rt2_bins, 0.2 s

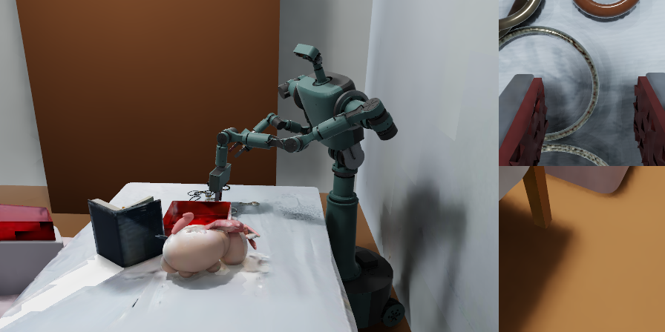R 321 -416 86, 78 0 -63, 1 -100 2, 86. L 544 46 43, 8 -6 -99, -60 -80 0, 23. Camera 1020 1740 837, -32 -88 -34, -94 34 0

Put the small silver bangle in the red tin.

0 128 128 128 128 128 128 0 124 128 110 131 133 117 191
